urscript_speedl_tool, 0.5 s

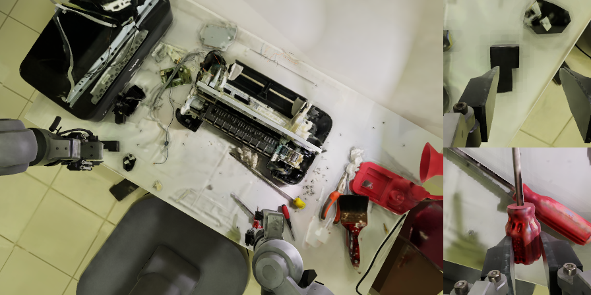R 110 869 -198, -1 100 0, 100 1 -7, 22. L -330 809 26, 18 98 0, -1 0 -100, 45. Camera 928, 1 100 5, 100 -1 0

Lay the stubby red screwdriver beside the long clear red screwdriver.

speedl(in_tool([0.016, -0.099, 0.059, 0.01, 0.01, -0.57]), a=5) # right
rq_move(224) # right
speedl(in_tool([0.000, 0.000, 0.000, 0.00, 0.00, 0.00]), a=5) # left
rq_move(121) # left
